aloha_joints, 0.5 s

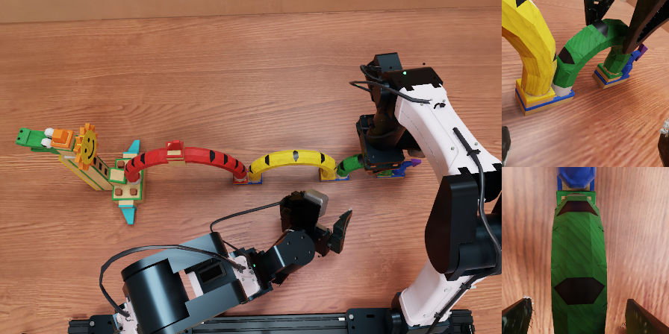R joints 6 108 81 -69 -1 93, 324 -216 97, -9 0 -100, -100 -4 9, 58. L joints -67 112 32 61 -23 -30, 232 -124 78, 70 -64 -31, -54 -76 35, 91. Camera 19 24 908, 34 1 -94, -2 -100 -1
[-1.167, 1.962, 0.550, 1.065, -0.399, -0.524, 0.99, 0.104, 1.890, 1.422, -1.197, -0.010, 1.623, 0.64]

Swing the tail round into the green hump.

[-1.167, 1.962, 0.550, 1.065, -0.399, -0.524, 1.00, -0.035, 1.644, 1.398, -1.245, -0.178, 1.598, 0.64]
